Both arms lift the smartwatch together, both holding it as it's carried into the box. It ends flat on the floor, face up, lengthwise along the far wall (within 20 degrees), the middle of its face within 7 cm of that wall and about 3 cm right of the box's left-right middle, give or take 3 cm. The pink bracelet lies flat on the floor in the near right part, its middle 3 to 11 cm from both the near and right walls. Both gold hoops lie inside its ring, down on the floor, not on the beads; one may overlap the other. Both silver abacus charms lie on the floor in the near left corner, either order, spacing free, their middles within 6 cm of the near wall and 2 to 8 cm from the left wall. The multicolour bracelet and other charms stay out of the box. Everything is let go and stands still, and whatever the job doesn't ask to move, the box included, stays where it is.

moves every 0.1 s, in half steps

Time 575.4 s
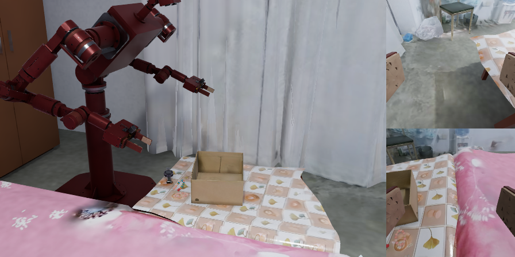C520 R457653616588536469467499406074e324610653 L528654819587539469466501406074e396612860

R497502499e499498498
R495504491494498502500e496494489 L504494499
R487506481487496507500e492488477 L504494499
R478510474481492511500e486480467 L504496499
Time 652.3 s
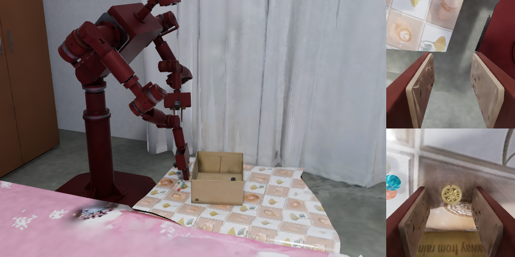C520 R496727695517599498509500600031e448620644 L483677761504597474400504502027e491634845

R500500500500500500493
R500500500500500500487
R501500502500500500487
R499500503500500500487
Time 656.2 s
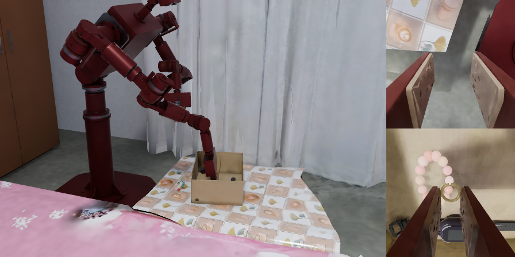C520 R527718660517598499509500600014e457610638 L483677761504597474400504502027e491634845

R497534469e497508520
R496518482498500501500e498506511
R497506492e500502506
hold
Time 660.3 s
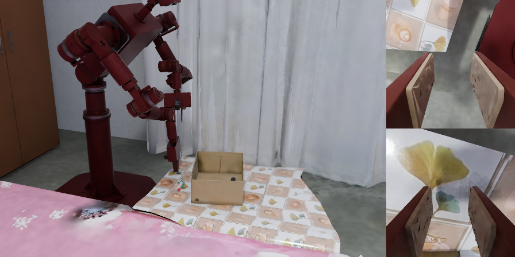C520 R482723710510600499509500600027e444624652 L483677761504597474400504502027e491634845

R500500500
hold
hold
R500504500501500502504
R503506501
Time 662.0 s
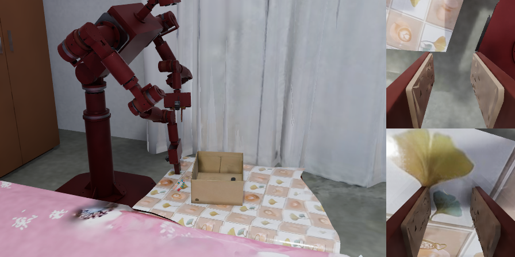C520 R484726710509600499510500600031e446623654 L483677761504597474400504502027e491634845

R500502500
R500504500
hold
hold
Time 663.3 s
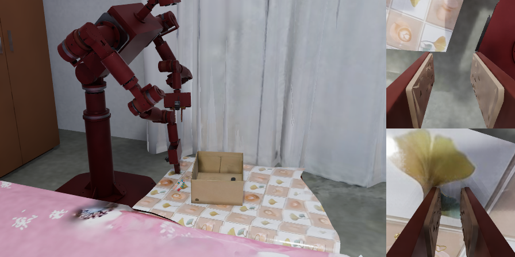C520 R484727710509600499509500600014e446623654 L483677761504597474400504502027e491634845

hold
hold
R507476491500500500506
R515450484
R525430474
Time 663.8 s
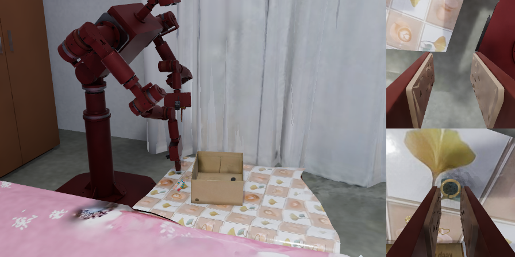C520 R485722709510600499509500600014e447622650 L483677761504597474400504502027e491634845

R525418470
R534420458
R542428451
R548436445
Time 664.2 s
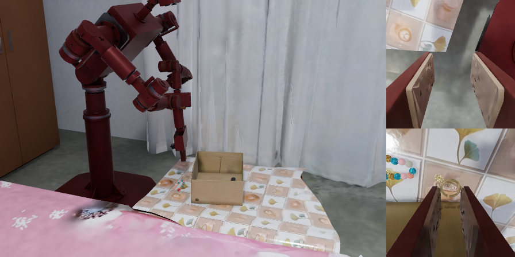C520 R493704699510600499509500600014e454613638 L483677761504597474400504502027e491634845

R551442441
R554446438
R554446438
R552446439
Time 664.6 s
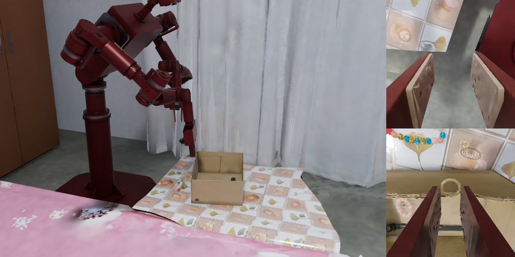C520 R504692687510600499509500600014e458605629 L483677761504597474400504502027e491634845

R554448438
R531470463
R509490490
hold
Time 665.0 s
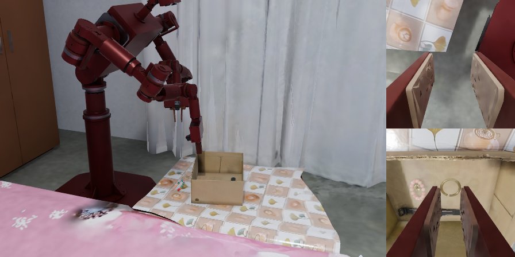C520 R510686680510599499510500600014e460600625 L483677761504597474400504502027e491634845

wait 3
R506506498e499502503
R520522497501502497500e499508509
R538542493505502496500e497514516
R550558484504502494500e495520521
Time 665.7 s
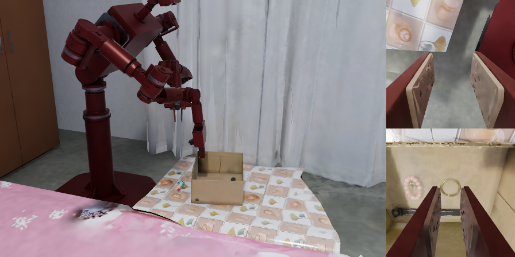C520 R515693679512599501510498599014e459602627 L483677761504597474400504502027e491634845

R556570472504504492500e492524526
R556578461503504490500e491526529
R551582448500502489500e490528531
R542580438496502489500e490526531
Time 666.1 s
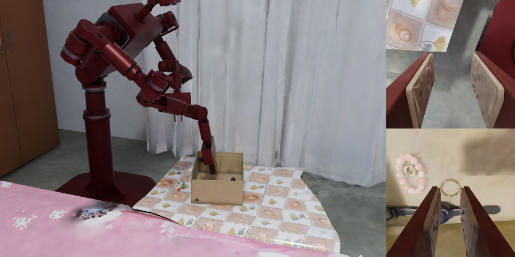C520 R527709669519598501512497599014e457608633 L483677761504597474400504502027e491634845

R530572436494502489500e490524531
R518560443495498491500e490520527
R508546452494498494500e492514520
R502526470e496508512
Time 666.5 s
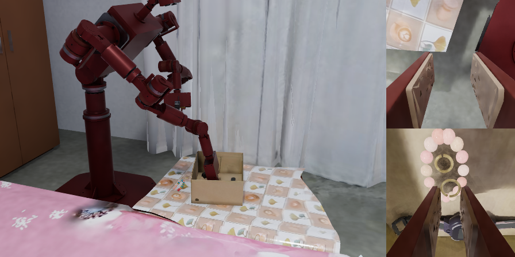C520 R531721657525597497511500599014e456611638 L483677761504597474400504502027e491634845

R501510491e498504505
hold
hold
hold
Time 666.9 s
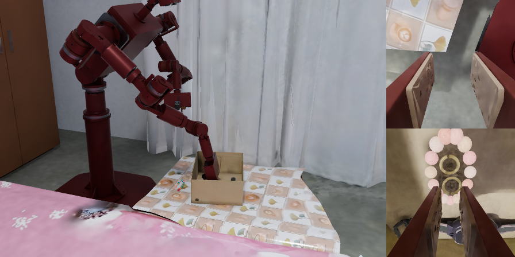C520 R531722657525597497511501599012e456612639 L483677761504597474400504502027e491634845

hold
hold
hold
hold
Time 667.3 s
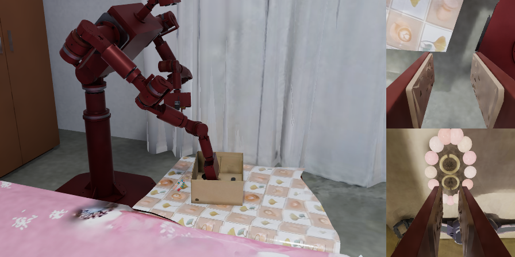C520 R531722657525597497511501599011e456612639 L483677761504597474400504502027e491634845

R491476503500500500521
R479454507500500500521
R473442501498490501505
R472432504496480501500
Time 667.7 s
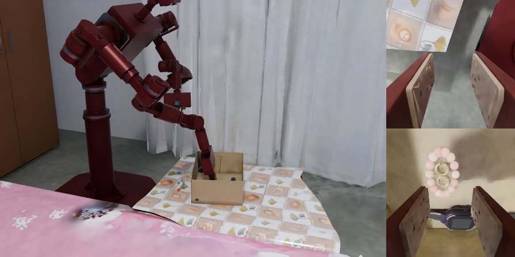C520 R526712660525597498506500600032e454609627 L483677761504597474400504502027e491634845

R475440502496474499500
R480452503496468499500
R480462503494466502500
R479468506494466502500
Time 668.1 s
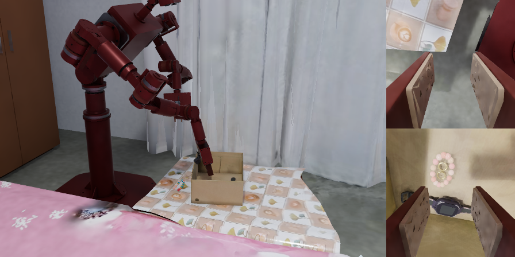C520 R522703661525597500485504599032e453604617 L483677761504597474400504502027e491634845

R479472506496466501500
R479474506496466501500
R477476506494466502500
R477478508494466502500
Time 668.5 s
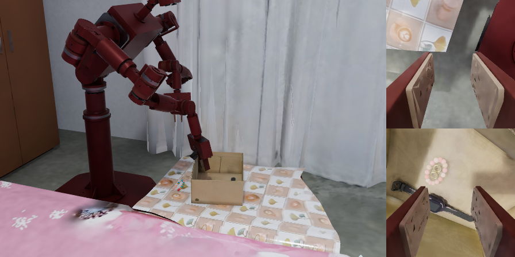C520 R517697663523597503459507591032e454599612 L483677761504597474400504502027e491634845

R477480508496468501500
R477482506497468503500
R477484506495466504500
R476482509494466502500
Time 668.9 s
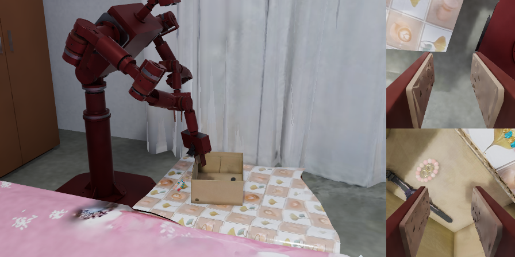C520 R511693665520598506435509575032e455594609 L483677761504597474400504502027e491634845

R476482509496466501500
R477482506496466501500
R477482506496468501500
R477482508494468502500
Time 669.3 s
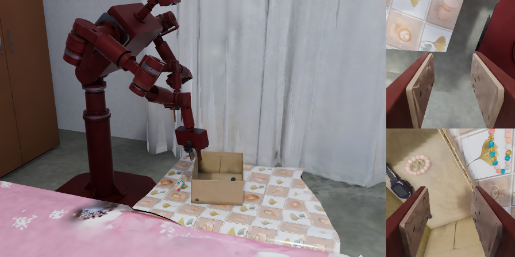C520 R505689666517598507418510556032e456589607 L483677761504597474400504502027e491634845

R477484508494466502500
R476484509496466501500
R486490503498482501500
R497496499
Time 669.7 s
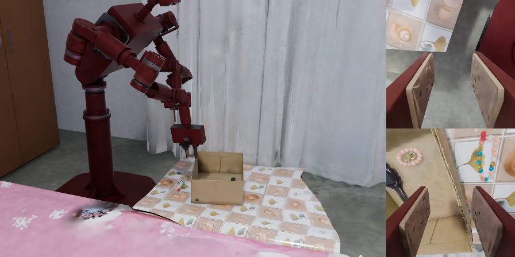C520 R501687668515599508409511539032e457586606 L483677761504597474400504502027e491634845

hold
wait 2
R498504501500496500500e501502502
R489516504498488501500e498512505
R477530506494476502500e497524510
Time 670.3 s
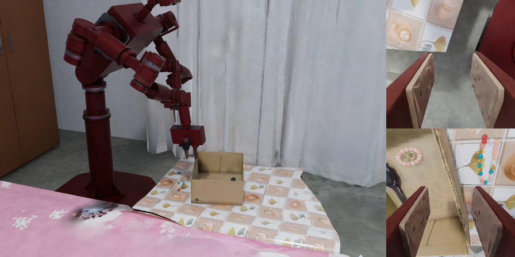C520 R500689668514599508406511533032e456588606 L483677761504597474400504502027e491634845

R467544510492466503500e495534515
R458554513491458503500e492542518
R448560514491450503500e486550520
R441566519491444505500e482554521
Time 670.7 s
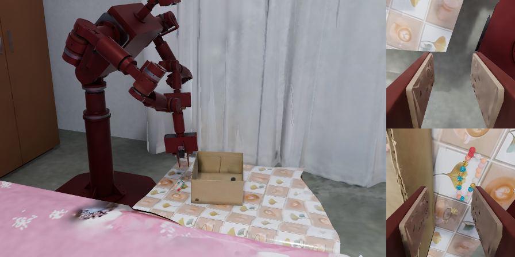C520 R491700671510599505401510498032e454596610 L483677761504597474400504502027e491634845

R435568521491442505500e482556526
R432566524491440505500e478554527
R431562527494440506500e476554528
R432556529496442506500e475550526
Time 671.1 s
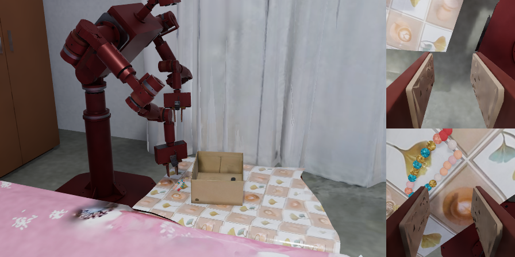C520 R476714676505600503412505454032e450608616 L483677761504597474400504502027e491634845

R435550525495446504500e475544526
R442542523497454503500e476538523
R450534520498462505500e480532520
R463524515499470504500e485524516
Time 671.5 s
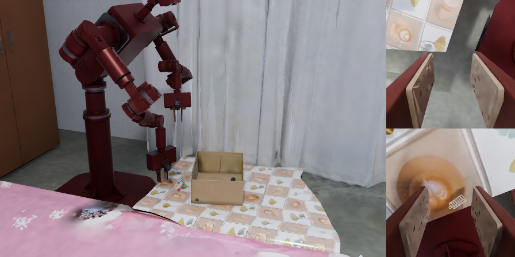C520 R466721679502600501430502429032e445615620 L483677761504597474400504502027e491634845

R478514510499484503500e491514510
R491506503e498506505
hold
hold
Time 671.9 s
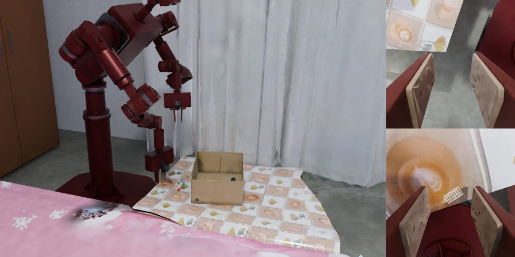C520 R463723680501600501435501424032e444617621 L483677761504597474400504502027e491634845

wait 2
R500502500
R500504500
R497506499
R497506499501500497500
R498506501
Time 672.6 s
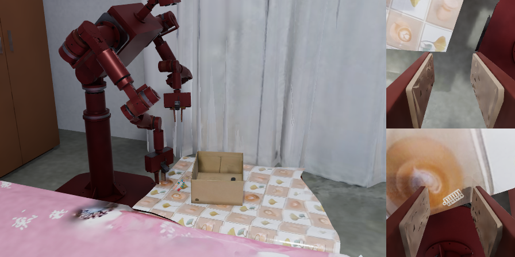C520 R463724680502600501435502424032e444617621 L483677761504597474400504502027e491634845

R497506499
R497504499
R500504500
R500506500
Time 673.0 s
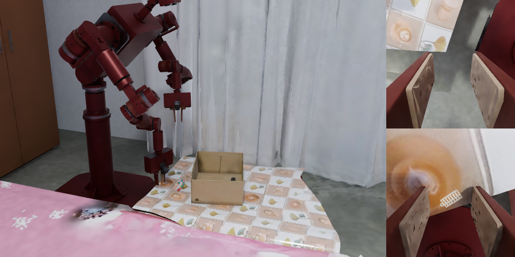C520 R463725680502600501435502424032e443617621 L483677761504597474400504502027e491634845

R500506500
R500506500
R500506500
R498504501
